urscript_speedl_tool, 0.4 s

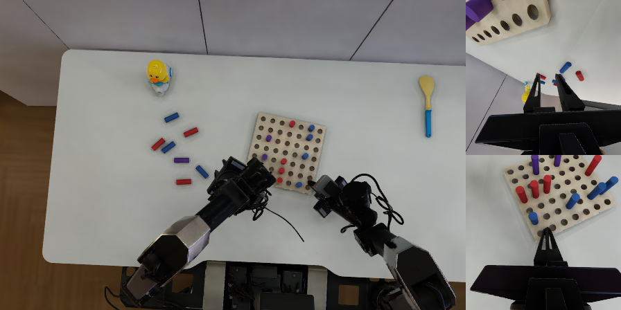R 210 1275 103, -58 64 50, 65 -1 76, 0. L -31 1234 143, -21 85 47, -57 29 -77, 31. Camera 1302, 0 99 14, 100 0 0

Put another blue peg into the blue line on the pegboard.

speedl(in_tool([0.000, 0.000, 0.000, 0.00, 0.00, 0.00]), a=5) # right
rq_move(255) # right
speedl(in_tool([-0.012, 0.078, 0.056, -0.22, -0.09, 0.52]), a=5) # left
rq_move(174) # left
